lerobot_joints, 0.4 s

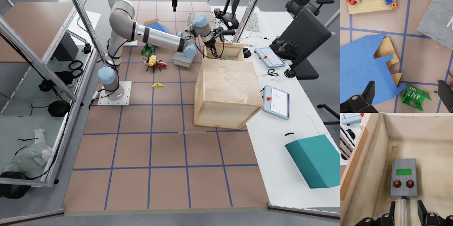R joints 90 -64 81 -142 -85 1, 797 -223 277, 56 9 -82, 5 -100 -8, 35. L joints -86 -92 -87 -94 87 -2, 500 265 347, -3 -4 -100, 11 -99 3, 89. Camera 421 -1124 993, 3 49 -87, 100 -3 2
{"right_j1.pos": 89.9, "right_j2.pos": -64.1, "right_j3.pos": 81.0, "right_j4.pos": -141.8, "right_j5.pos": -85.4, "right_j6.pos": 0.6, "right_grip.pos": 40, "left_j1.pos": -85.7, "left_j2.pos": -91.6, "left_j3.pos": -86.9, "left_j4.pos": -93.8, "left_j5.pos": 87.1, "left_j6.pos": -1.8, "left_grip.pos": 100}

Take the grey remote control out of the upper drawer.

{"right_j1.pos": 90.1, "right_j2.pos": -62.2, "right_j3.pos": 79.4, "right_j4.pos": -141.5, "right_j5.pos": -85.7, "right_j6.pos": 0.6, "right_grip.pos": 77, "left_j1.pos": -85.7, "left_j2.pos": -91.6, "left_j3.pos": -86.9, "left_j4.pos": -93.8, "left_j5.pos": 87.1, "left_j6.pos": -1.8, "left_grip.pos": 100}
